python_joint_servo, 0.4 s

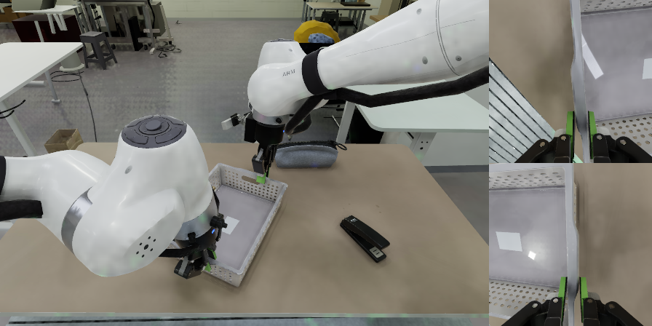R joints 11 22 25 -104 0 119 -26, 496 -45 75, -15 8 -99, 88 -44 -17, 15. L joints -15 -31 -42 -158 -24 141 -97, 244 84 74, 15 -8 -99, 88 -44 17, 15. Camera -67 19 571, 78 -2 -62, -2 -100 1
right.servo_j([0.188, 0.376, 0.441, -1.815, 0.000, 2.081, -0.457])
right.gripper.move(0.015)
left.servo_j([-0.262, -0.536, -0.740, -2.754, -0.426, 2.454, -1.693])
left.gripper.move(0.015)

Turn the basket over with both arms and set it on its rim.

right.servo_j([0.187, 0.354, 0.442, -1.826, 0.019, 2.068, -0.434])
right.gripper.move(0.000)
left.servo_j([-0.266, -0.561, -0.716, -2.751, -0.423, 2.431, -1.648])
left.gripper.move(0.000)
